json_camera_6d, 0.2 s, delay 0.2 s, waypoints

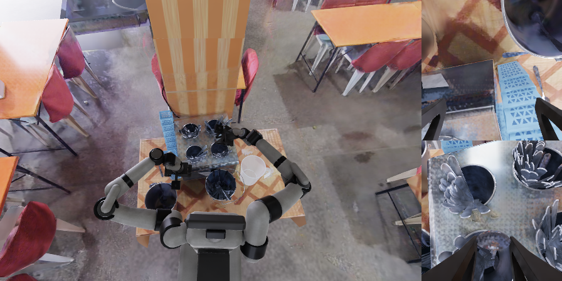R 34 -1 1225, -73 28 62, 4 -89 45, 32. L -168 183 1194, -2 49 87, -100 -3 -1, 89. Camera 1398, 2 -50 -87
{"right": {"position": [0.034, -0.001, 1.225], "rotation": [-0.681, -0.355, -0.641, 0.041, -0.892, 0.450], "gripper": 0.032}, "left": {"position": [-0.168, 0.183, 1.194], "rotation": [-0.019, 0.872, -0.490, -1.000, -0.028, -0.010], "gripper": 0.089}}

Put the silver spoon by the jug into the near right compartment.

{"right": {"position": [0.035, 0.010, 1.249], "rotation": [-0.681, -0.353, -0.641, 0.042, -0.893, 0.448], "gripper": 0.026}, "left": {"position": [-0.168, 0.183, 1.194], "rotation": [-0.019, 0.872, -0.490, -1.000, -0.028, -0.010], "gripper": 0.089}}
